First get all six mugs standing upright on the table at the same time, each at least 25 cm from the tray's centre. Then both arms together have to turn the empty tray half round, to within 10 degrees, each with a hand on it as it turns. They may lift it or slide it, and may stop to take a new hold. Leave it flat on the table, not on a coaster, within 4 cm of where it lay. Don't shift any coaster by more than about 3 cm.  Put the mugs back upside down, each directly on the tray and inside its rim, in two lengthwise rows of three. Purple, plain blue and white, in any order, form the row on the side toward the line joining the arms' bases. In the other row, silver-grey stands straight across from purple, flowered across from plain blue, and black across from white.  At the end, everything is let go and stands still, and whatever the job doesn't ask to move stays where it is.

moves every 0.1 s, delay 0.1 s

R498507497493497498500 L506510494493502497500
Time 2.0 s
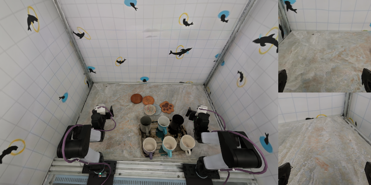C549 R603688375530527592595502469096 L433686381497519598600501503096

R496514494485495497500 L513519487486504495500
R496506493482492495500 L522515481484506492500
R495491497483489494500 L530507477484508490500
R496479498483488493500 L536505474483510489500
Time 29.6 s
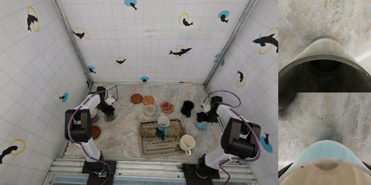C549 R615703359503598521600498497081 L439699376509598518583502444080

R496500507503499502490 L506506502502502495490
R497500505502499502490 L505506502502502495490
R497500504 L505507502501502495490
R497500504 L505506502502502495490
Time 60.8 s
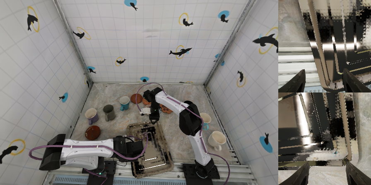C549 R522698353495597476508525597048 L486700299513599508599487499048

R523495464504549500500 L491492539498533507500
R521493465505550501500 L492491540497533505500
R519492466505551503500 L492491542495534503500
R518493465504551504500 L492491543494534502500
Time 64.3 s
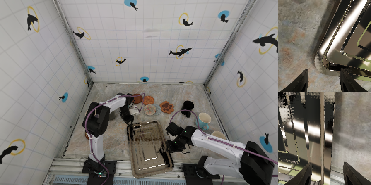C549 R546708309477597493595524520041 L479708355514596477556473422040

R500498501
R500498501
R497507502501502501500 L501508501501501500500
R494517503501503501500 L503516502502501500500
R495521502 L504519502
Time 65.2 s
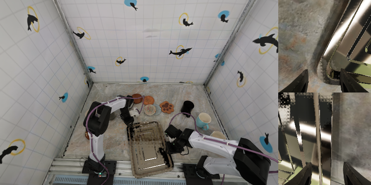C549 R545715309476597494595525517041 L479713355514597478556474421040

R499510500501501499500 L502513500
R500508500 L502510500
R501508500 L502508500
R501508500500499499460 L502508500500501502460
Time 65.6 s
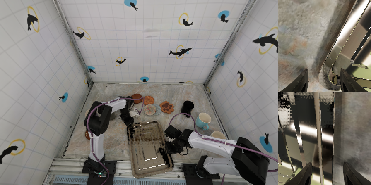C549 R544716309476597495596525516041 L479715355514597479556474421040

R501509500500499499460 L502509500500501502460
R502507499500499499483 L501508500500501502483
R503507500500500498485 L500508501500501503487
R502504500500499498485 L500505501500500503487
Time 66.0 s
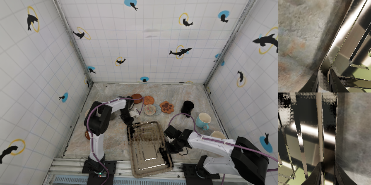C549 R544716309475597494595526516017 L479715355516596478555473421014

R501500500501499499485 L500501501499499503487
hold
hold
hold
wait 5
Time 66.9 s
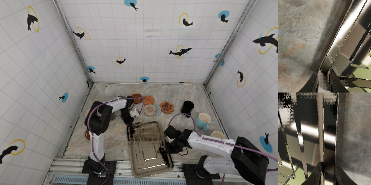C549 R544716309475597494595526517016 L479715355515596477554472421014

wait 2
R499495502500499500490 L499495500501498500490
R498490503500497501490 L499488500502498498490
R498491504500495501490 L497490498501496498490
R498492506500494501490 L494492497501495499490
R498493509500492501490 L491493495501493499490
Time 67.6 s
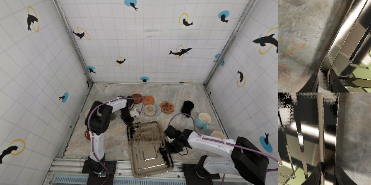C549 R544716309475597494595526518016 L479715355515596477555472421014

R497493510500490501490 L488493494502491499490
R495493513500488501490 L485493493502489498490
R495493514500487502490 L484493494502489498490
R495493516500486502490 L484493494503487498490
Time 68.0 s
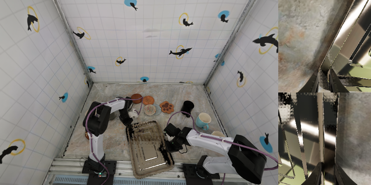C549 R544716311476597493594525524017 L476715352515596476560472425014

R495494517500484502490 L484493494503486498490
R494493520500483502490 L483493492504485498490
R494494522500483502490 L483493492504484497490
R494493523500482502490 L484493492504483497490
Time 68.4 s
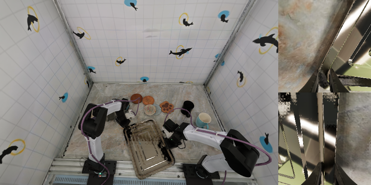C549 R544715316478597490590525535017 L472715349517596478568472432014

R494494523499482502490 L486493492504483497490
R495494523499483502490 L488493493505483497490
R495494523499483502490 L489493492505483497490
R496494523499484502490 L490492493505483497490
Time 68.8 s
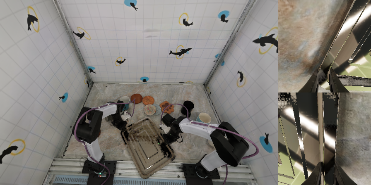C549 R543715323480597486584525549017 L467715345519596480578473443014

R497494523498484502490 L491493493505483497490
R497494523498484502490 L494493493505483497490
R498494522498484502490 L495494493505483497490
R498494522498485502490 L497494493505483497490
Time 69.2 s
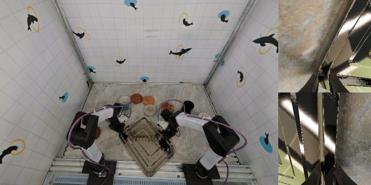C549 R542715331481597483575525561017 L464714340521596483586474456014

R499494521498485501490 L497494493505482497490
R499494521497485501490 L499495493505482497490
R499494520497484501490 L500495493505481497490
R501495519496484501490 L503496492504481498490
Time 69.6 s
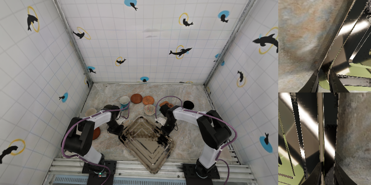C549 R542715339484597482565525572017 L463714336523597488592475469014

R503495517496484500490 L505496491504481498490
R504495516495485500490 L508496491504480498490
R503495516495484500490 L509496490504479497490
R504495515495485500490 L510497490504480498490
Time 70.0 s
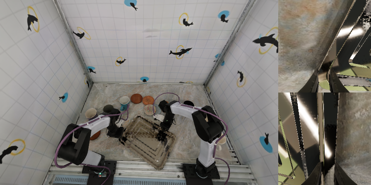C549 R542715348487597479551525582016 L464714330524597492596475486014

R504495515495485500490 L512497491504480498490
R505495513495486499490 L513497492504481498490
R505495512495487499490 L513498493504481498490
R505495509495488499490 L514498494505482498490
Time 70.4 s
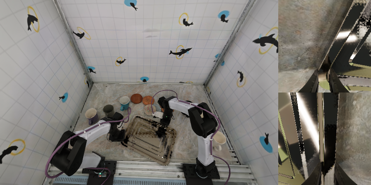C549 R542715354489597478539524589016 L468713326524597496597476499014

R506495508495489499490 L514498494505483498490
R507495507495489499490 L515498495505483498490
R507496506494490498490 L515498495504484498490
R508496505494490498490 L515498496504484497490
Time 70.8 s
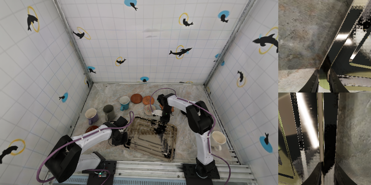C549 R543715359492597478526524594016 L473713321523597500597477512014

R508496504494491498490 L515498497504484497490
R508496504495491499490 L516498497505485497490
R509496504495492499490 L517498498505485497490
R510497503494492498490 L516499498504485498490
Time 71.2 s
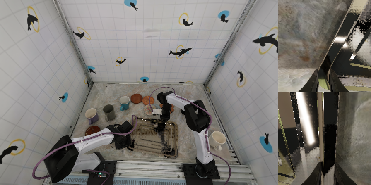C549 R544715363495597477516524596016 L478713317522597503595478522014

R510497503494492498490 L515499498504486498490
R511498502494493498490 L517497499504486497490
R512498502495493499490 L519494500504487497490
R512498502495493499490 L520494501504487497490
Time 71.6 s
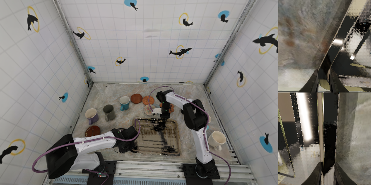C549 R544715365499597476506524597016 L483714313522597506592478531014

R512498503495493499490 L521493502504487497490
R512498503495493499490 L522494502504487497490
R513498503495493499490 L522494502503488497490
R513499502495494499490 L522494502503489497490
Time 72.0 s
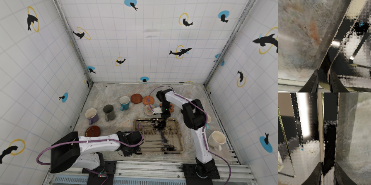C549 R545715367501597476497524597016 L489714310520598509589478539014

R513499502496494499490 L522493503503490496490
R512501501496495499490 L520495503503491496490
R512502500496496499490 L518497504503492496490
R511504500496497499490 L516499505503493496490
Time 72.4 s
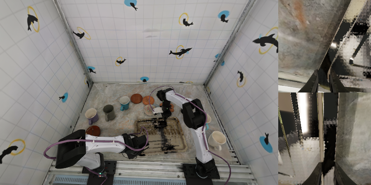C549 R547714368503597476490524597016 L495714307519598511587478545014

R510505500496498499490 L514500505503494496490
R509506500495499499490 L510500506503495497490
R508506500495499500490 L508500507502496498490
R507506499495500500490 L505500508502497498490
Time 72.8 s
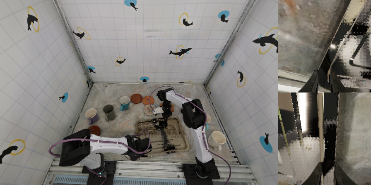C549 R548715369504597476487524596016 L498715306519597512585478548014

R507505498496501500490 L504500508502498498490
R506505498496501500490 L502500508503498497490
R506505498496501500490 L502500508503498497490
R506505498496501500490 L501500508503498498490
R506505498496501500490 L501501508502498498490
R506505498496501500490 L500501508502498498490
R506504498496501500490 L501500508502498498490
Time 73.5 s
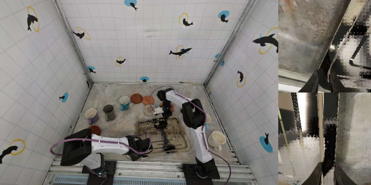C549 R548715369505597475487525596016 L499715306519597512584478549014

R505504498496501500490 L500500508502498498490
R504502499 L501500508502498498490
R503501499 L500500508502498498490
R503501499 L500500508502499498490
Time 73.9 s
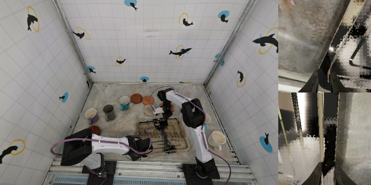C549 R549716369505596474487527595016 L500715306519597512584477549014

R503501499 L500500508502499498490
R503501498 L500500507502499498490
R503501498 L500500507502499498490
R503501498 L500500507502499498490
